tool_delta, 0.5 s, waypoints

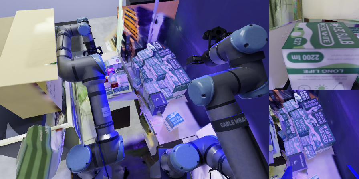R 314 508 481, 1 86 51, 100 -2 1, 88. L -296 888 853, 17 91 -38, 91 0 42, 88. Camera 1135, 2 84 55, 100 -3 0

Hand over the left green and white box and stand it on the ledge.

L502500504500499500460
